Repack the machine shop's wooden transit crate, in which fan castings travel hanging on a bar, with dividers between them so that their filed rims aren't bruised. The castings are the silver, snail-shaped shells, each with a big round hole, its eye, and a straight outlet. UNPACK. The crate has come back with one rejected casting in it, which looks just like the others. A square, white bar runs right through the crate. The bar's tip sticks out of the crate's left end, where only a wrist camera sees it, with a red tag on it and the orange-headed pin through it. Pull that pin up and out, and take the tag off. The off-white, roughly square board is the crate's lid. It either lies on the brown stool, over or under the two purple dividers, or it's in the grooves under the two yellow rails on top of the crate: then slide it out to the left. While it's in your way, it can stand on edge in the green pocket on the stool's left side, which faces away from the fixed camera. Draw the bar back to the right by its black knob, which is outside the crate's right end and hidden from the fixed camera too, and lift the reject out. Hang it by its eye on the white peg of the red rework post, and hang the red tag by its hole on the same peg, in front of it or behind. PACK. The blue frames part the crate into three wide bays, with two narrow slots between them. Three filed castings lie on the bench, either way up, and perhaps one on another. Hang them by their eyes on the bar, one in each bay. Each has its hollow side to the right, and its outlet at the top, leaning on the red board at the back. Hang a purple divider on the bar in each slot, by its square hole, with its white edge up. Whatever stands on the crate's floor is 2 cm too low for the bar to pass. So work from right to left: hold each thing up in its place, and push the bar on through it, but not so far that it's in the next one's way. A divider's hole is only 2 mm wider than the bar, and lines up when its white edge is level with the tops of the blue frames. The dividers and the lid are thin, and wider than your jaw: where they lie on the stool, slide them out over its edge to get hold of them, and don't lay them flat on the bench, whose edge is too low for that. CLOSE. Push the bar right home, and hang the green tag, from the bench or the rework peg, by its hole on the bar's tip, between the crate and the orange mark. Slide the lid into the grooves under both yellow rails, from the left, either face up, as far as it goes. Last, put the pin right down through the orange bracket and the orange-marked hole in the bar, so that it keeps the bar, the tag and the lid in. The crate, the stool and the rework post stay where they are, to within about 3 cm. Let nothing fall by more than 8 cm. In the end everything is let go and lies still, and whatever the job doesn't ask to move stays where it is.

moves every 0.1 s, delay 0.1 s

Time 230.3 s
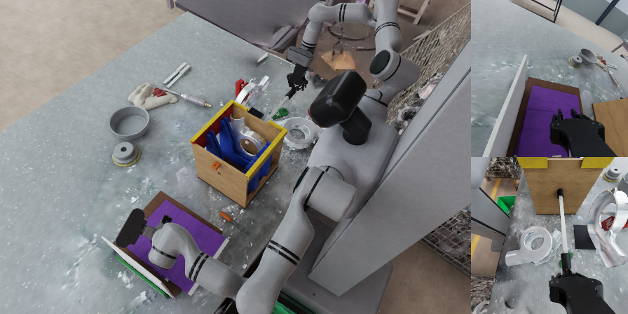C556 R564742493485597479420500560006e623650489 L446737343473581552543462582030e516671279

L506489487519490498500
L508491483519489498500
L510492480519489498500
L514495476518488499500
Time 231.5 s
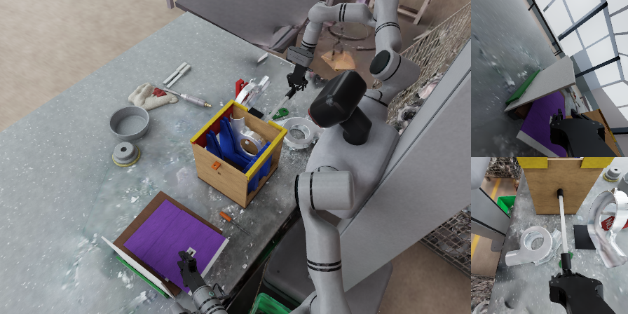C556 R564742493485597479420500560006e623650489 L467735318449541575513417555030e554689279

L521504480512489501500
L519506481510490500500
L519506485510489501500
L522507484512486502500
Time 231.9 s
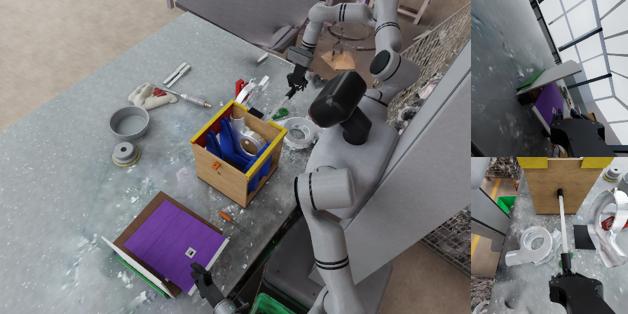C556 R564742493485597479420500560006e623650489 L475737312439530573508410543030e562692283

L516508488509490500500
L512508493509490501500
L514509494511487502500
L516516498514484500500
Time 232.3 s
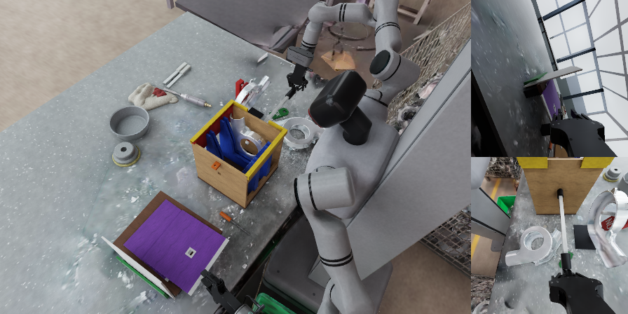C556 R564742493485597479420500560006e623650489 L484742308428520566502405530030e567697290

L511516502513483501500
L506516508512484501500
L503515509511486501500
L500512507509489501500
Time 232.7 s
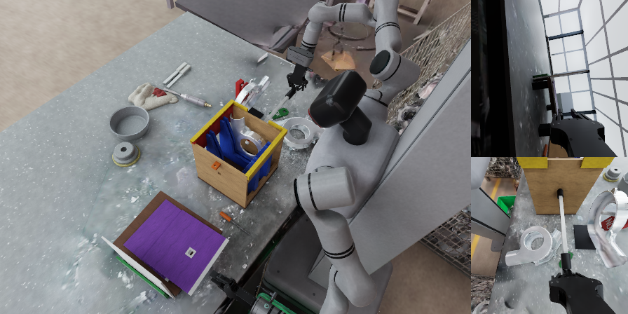C556 R564742493485597479420500560006e623650489 L488748311415509552498401514030e572703300

L497509507507492501500
L496506505505494501500
L496506504504494501500
L497505503503495501500
